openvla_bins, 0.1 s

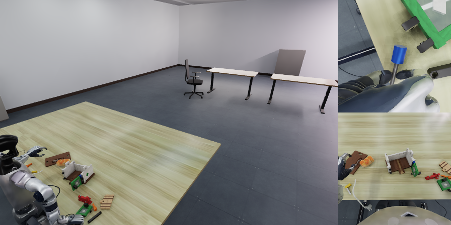R -556 699 1121, -6 88 47, 79 -24 56, 5, tips -6 85 130, -4 104 128, -12 81 87, -26 81 86, -39 85 77. L -1004 321 1475, 63 37 69, 24 -93 28, 33, tips 1 73 135, 1 121 135, 12 82 88, 27 82 88, 40 85 79. Camera 1109, 0 -91 -41

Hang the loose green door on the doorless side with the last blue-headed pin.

125 124 131 132 127 131 0 128 128 128 128 128 128 128 128 128 128 128 128 128 128 128 136 131 130 120 128 134 87 128 128 128 128 128 128 128 128 128 128 128 128 128 128 128
